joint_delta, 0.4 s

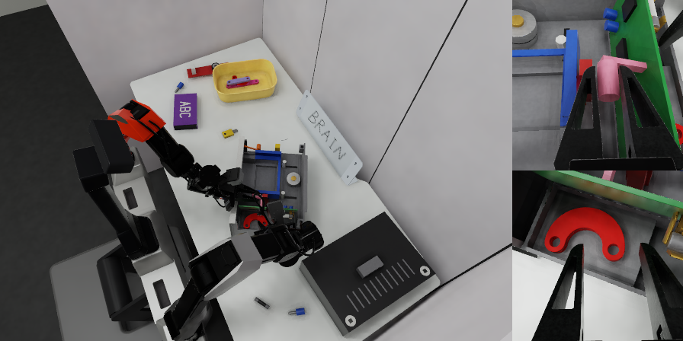R joints 1 111 -75 45 49 -70, 327 -203 114, 5 78 -62, 98 -15 -11, 35. L joints -62 126 -80 -18 30 -14, 326 -112 137, 79 -48 -38, -52 -86 -1, 14. Camera 107 -571 1157, 23 45 -86, 90 -45 0

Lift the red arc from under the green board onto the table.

R515508534444501477501 L500500500500500500486
